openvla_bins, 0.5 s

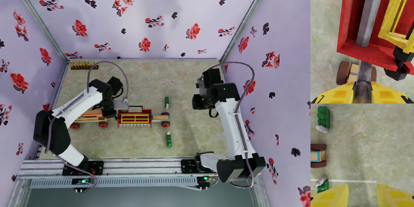R 214 5 781, -5 18 98, 100 -6 6, 31. L -239 55 878, -9 48 87, 26 86 -44, 14. Camera 912, 2 -48 -88

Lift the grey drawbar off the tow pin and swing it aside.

128 128 128 128 128 128 85 128 132 125 128 127 121 0
